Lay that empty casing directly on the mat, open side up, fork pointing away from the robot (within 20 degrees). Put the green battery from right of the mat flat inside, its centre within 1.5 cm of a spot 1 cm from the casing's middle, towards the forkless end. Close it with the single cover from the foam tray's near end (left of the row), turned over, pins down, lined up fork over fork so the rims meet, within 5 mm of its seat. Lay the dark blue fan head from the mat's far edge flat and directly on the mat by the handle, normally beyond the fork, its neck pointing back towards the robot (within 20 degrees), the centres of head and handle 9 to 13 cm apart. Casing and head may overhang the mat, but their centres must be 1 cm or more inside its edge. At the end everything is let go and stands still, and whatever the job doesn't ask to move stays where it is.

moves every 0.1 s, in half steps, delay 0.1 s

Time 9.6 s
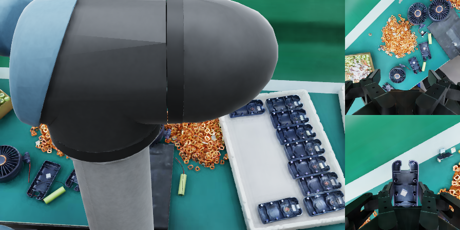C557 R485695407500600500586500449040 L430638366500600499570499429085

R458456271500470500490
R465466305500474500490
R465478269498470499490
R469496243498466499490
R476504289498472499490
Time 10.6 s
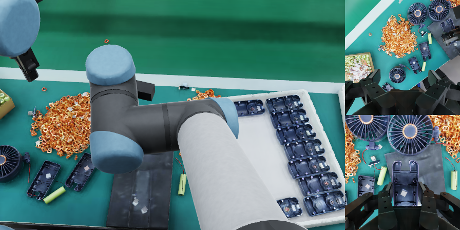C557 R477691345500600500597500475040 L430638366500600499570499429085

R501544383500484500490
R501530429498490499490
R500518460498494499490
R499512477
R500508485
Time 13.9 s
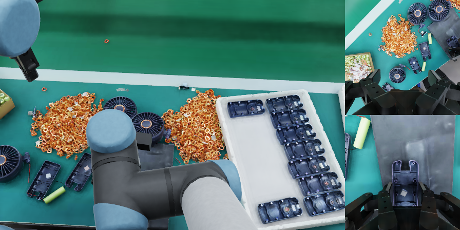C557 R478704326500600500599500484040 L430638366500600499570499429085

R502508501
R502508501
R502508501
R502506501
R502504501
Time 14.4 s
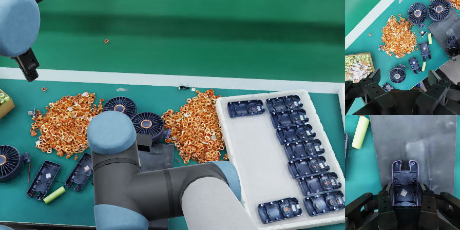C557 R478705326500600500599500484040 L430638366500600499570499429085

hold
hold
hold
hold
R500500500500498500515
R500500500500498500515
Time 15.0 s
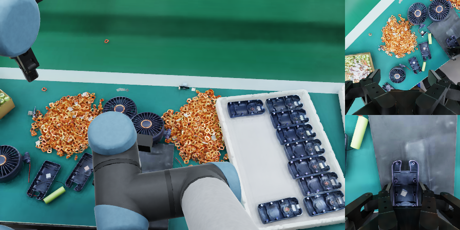C557 R478706326500600500599500484040 L430638366500600499570499429085

R500490500500498500515
R500482500500500500515
R500474500500500500511
R499466502
R499472502
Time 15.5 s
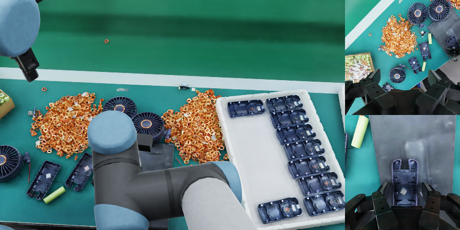C557 R478704326500600500599500484055 L430638366500600499570499429085

R499478504
R499486504
R499490504
R499492504
R499494504
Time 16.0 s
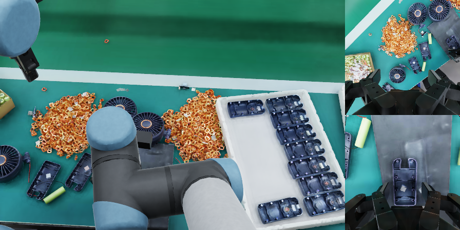C557 R478702326500600500599499484055 L430638366500600499570499429085

R499496504
hold
hold
hold
hold
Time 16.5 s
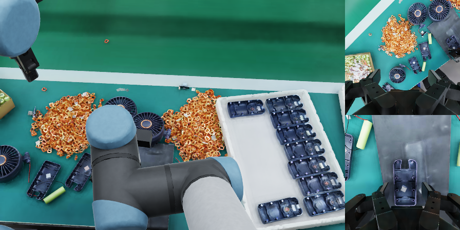C557 R478701327500600500599500484055 L430638366500600499570499429085

hold
R508502502
R529502515
R561504532
R595506544
R627508550
R647510546499498502500
R652510537
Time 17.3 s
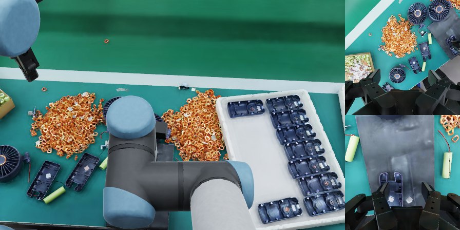C557 R490701333500600501599500484055 L430638366500600499570499429085

R640510523
R610508511
R572508504
R542506499
R520506498
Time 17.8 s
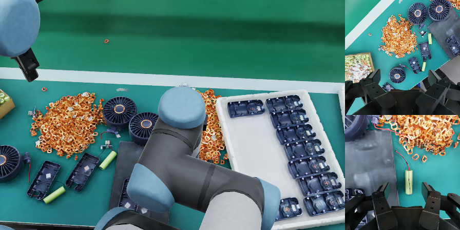C557 R507702337500600501599500485055 L430638366500600499570499429085

R509504497
R503504497
R501504496
R499504496
R499502496
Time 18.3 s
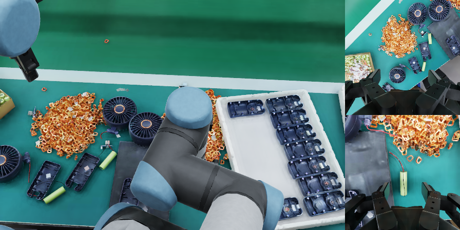C557 R509702337500600500599500485055 L430638366500600499570499429085

hold
hold
hold
hold
hold
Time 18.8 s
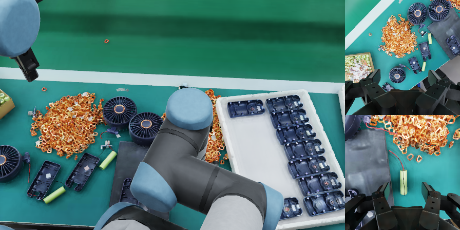C557 R508703336499600500599501485055 L430638366500600499570499429085

hold
R499504502501500498470
R497508501501500498470
R497510501501500498470
R497512501500500500471
R497512501500500500486
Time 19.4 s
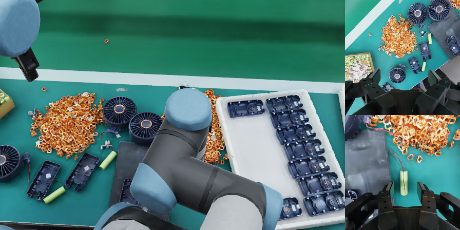C557 R508703336500600500599500485034 L430638366500600499570499429085

R497512501
R497512501
R498510499
R498510499
R498510499
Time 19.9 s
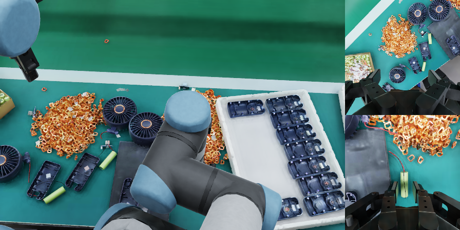C557 R508705336500600500599500485026 L430638366500600499570499429085

R498510499
R498510499
R500510500
R500510500
R500510500
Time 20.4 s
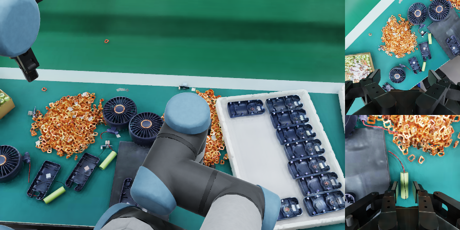C557 R508706336500600500599500485026 L430638366500600499570499429085

R500508500
R500508500
R500506500
R500506500
R500504500
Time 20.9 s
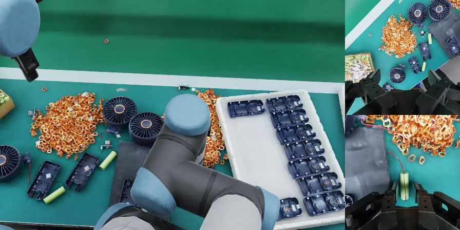C557 R508707336500600500599500485026 L430638366500600499570499429085

hold
hold
hold
R500500500498500499474
R500500500498500499474
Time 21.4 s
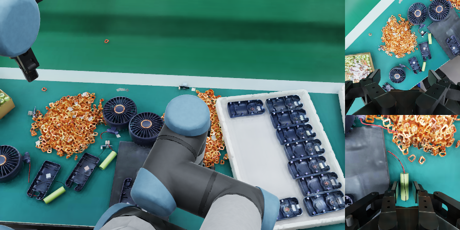C557 R508708336500600500599500485026 L430638366500600499570499429085

R500490500500500500474
R499478502
R499468502500500500487
R501460503500500500487
R501454503500500500487
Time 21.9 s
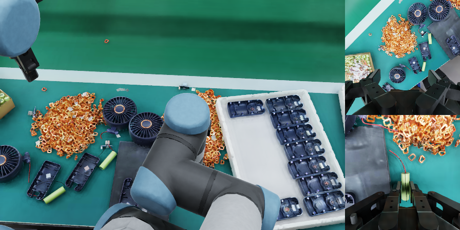C557 R508706336500600500599500485013 L430638366500600499570499429085

R501452503
R501462503
R501472503
R501482503
R501490503
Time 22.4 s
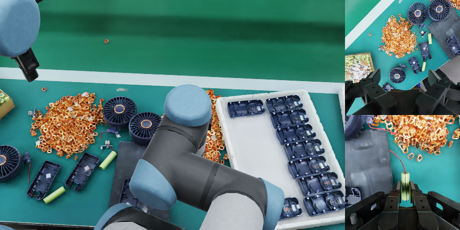C557 R508701336500600499599500485013 L430638366500600499570499429085

R501494503
R501494503
R501496503
R499496502
hold
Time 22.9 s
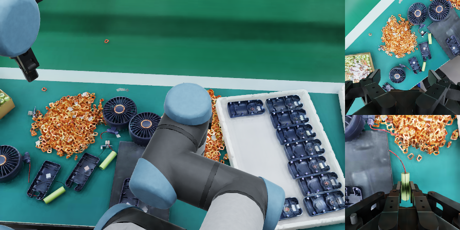C557 R508700336500600500599500485013 L430638366500600499570499429085

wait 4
R492502500
R468502496
R435502488
R398502477
R369500463
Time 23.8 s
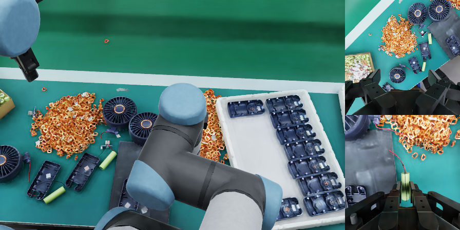C557 R504700336500600500599500485013 L430638366500600499570499429085

R355500448
R354500438
R368500434500502500490
R398500443
R431500460
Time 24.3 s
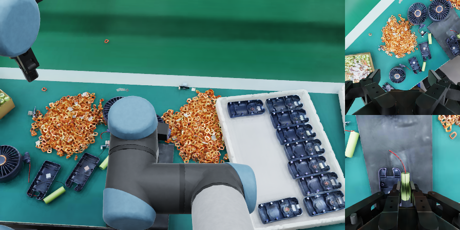C557 R484700328500600500599500485013 L430638366500600499570499429085

R460500475
R479502487
R491502495
R496502499
hold
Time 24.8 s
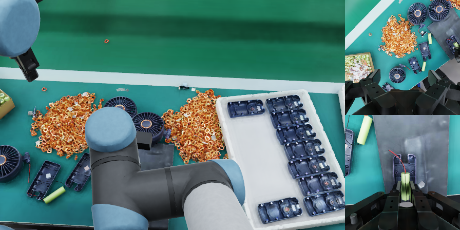C557 R478700324500600500599500484013 L430638366500600499570499429085

hold
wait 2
R501504498
R501506498
R501508498
R501510498
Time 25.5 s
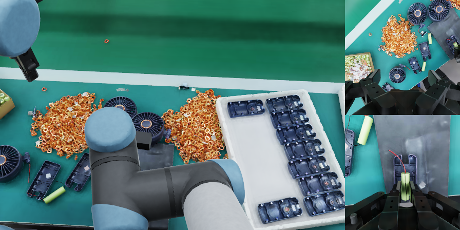C557 R477700325500600500599500484013 L430638366500600499570499429085

R501510498
R501510498
R501510498
R501510496
R501510496
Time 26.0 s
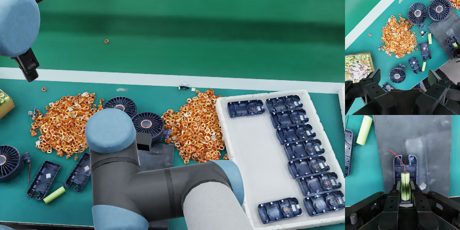C557 R477701325500600500599500484013 L430638366500600499570499429085

R501510496
R501510496
R501510498
R501510498
R501510498
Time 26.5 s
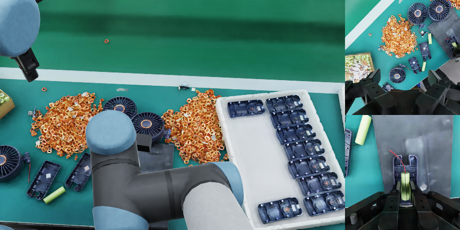C557 R477702325500600500599500484013 L430638366500600499570499429085

R501510496
R501508496
R501506496
R501504496
R501504496
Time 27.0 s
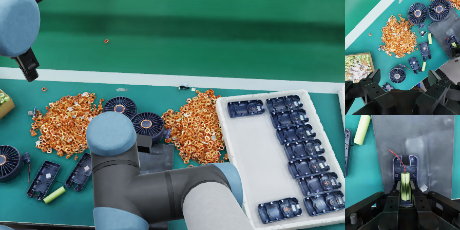C557 R477703325500600500599500484013 L430638366500600499570499429085

R501502498
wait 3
R500500500500500500514
R500500500500500500508
R500492500500500500508
R500482500500500500508
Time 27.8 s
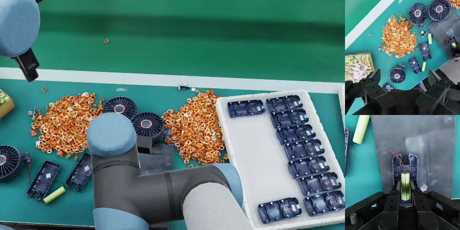C557 R477704324500600500599500484017 L430638366500600499570499429085

R500474500
R499466502
R499464502
R499462504
R499470504
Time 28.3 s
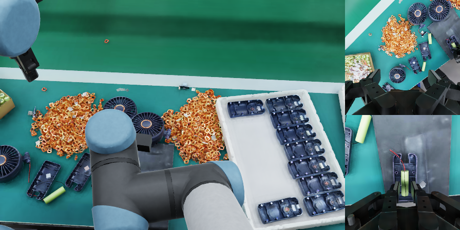C557 R478701324500600499599500484021 L430638366500600499570499429085

R499476504
R499484504
R499490504
R499492504
R499494504
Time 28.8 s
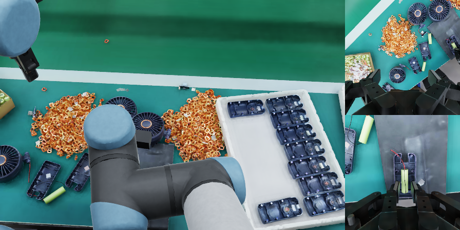C557 R477698324500600499599500484021 L430638366500600499570499429085

R499496502
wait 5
R503500503500502500500
R513500512496506499500
R528500524494514498500
R548500540488524498500
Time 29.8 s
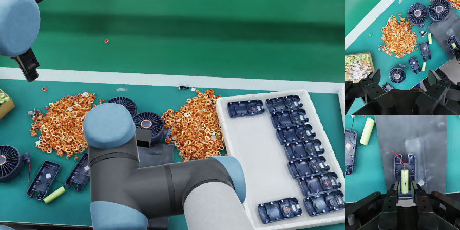C557 R478697325500600499599500483021 L430638366500600499570499429085

R573500554484532499500
R597498564477542501500
R620498571472550502500
R644498570469556507500
R664498566467562511500
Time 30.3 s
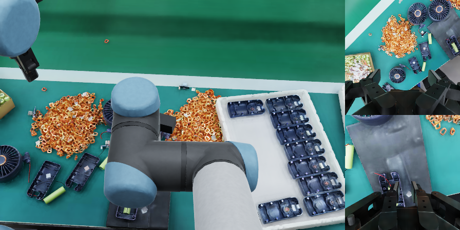C557 R489697333499600490594498466021 L430638366500600499570499429085

R681498557466568515500
R696498542467572519500
R708498525468574523500
R714498506470576528500
R714498485473576531500
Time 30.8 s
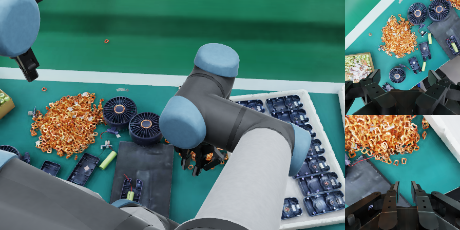C557 R516696341486596476577495437021 L430638366500600499570499429085

R707498466477574533500
R696498450481572534500
R681500437485568533500
R663500427490562532500
R643500425492556531500
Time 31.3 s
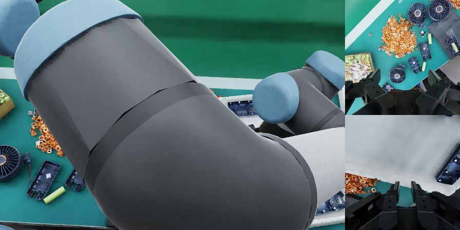C557 R546696337461589475549497413021 L430638366500600499570499429085

R619502428496548526500
R593502437497540522500
R565502451499530516500
R542502467501520511500
R523502480500512506500
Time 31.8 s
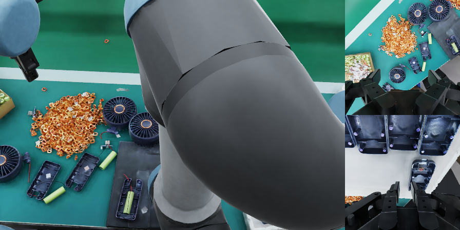C557 R563696327445582484527499404021 L430638366500600499570499429085

R512502489501506504500
R506500494
R503500497
hold
hold
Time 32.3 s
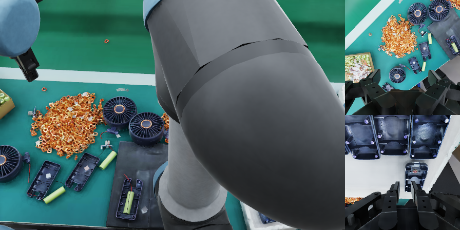C557 R565696326443581486524500403021 L430638366500600499570499429085

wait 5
R500506500
R500510500
R500514500
R498516499
R498516499
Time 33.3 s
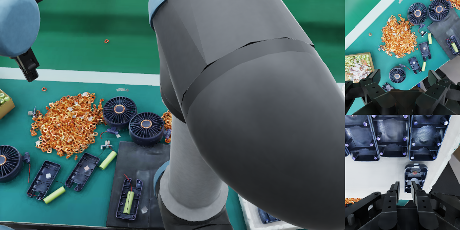C557 R565697325443581486523500403021 L430638366500600499570499429085

R496516499
R496516499
R496514499
R496514499
R496512499
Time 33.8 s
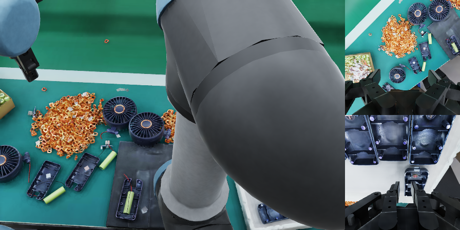C557 R565699325443581486523500403021 L430638366500600499570499429085

R496510499
R496510499
R496510499
R496510499
R496510499
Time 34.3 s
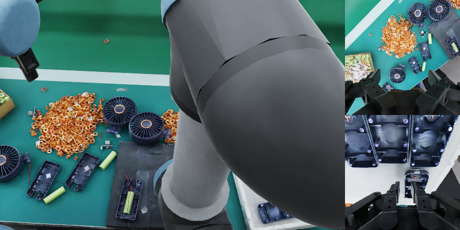C557 R565700325443581486523500403021 L430638366500600499570499429085

R496510499
R496510499
R496510499
R496512499
R496510499
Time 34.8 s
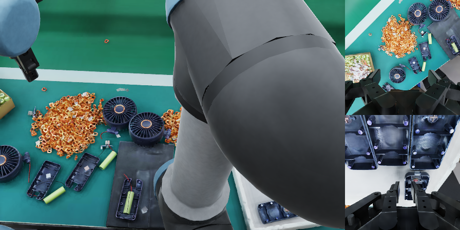C557 R565701325443581486523500403021 L430638366500600499570499429085

R496508499
R496506499
R496504499
R496502499
hold
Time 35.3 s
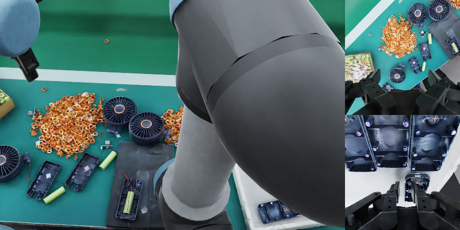C557 R565702325443581486523500403021 L430638366500600499570499429085

hold
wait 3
R502498501501500498479
R502498501501500498479
R502490501500500500479
R502480501
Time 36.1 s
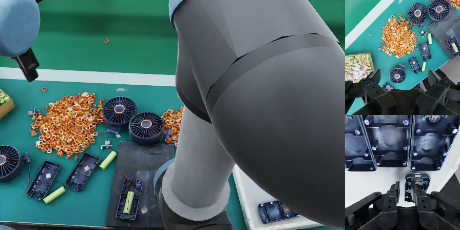C557 R565702325443581486523500403013 L430638366500600499570499429085

R500472500500500500493
R502466501500500500494
R502462501500500500494
R504460501
R504458501
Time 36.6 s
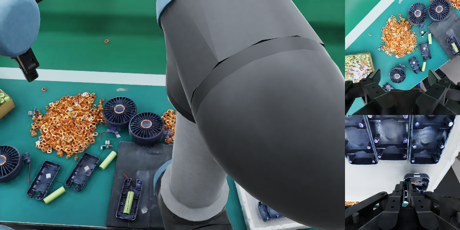C557 R565698325442581486523500403006 L430638366500600499570499429085

R504458501
R504468501
R504478501
R504486501
R504492501
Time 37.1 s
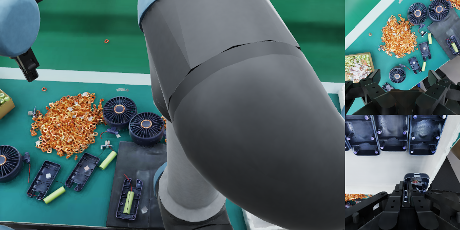C557 R565694325442581486523500403006 L430638366500600499570499429085

R502496501
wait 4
R499502502
R497500503502496501494
R491500508505490504494
R483498514510484507494
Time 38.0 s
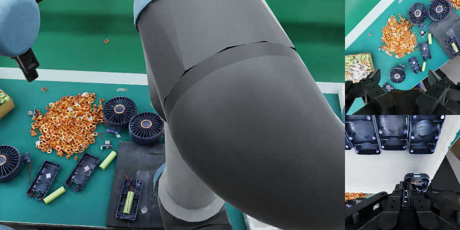C557 R565693325443581486524500403006 L430638366500600499570499429085

R477496520515476513494
R469494524520468517494
R461492530524462522494
R454490534528456525494
R448488538533450529494
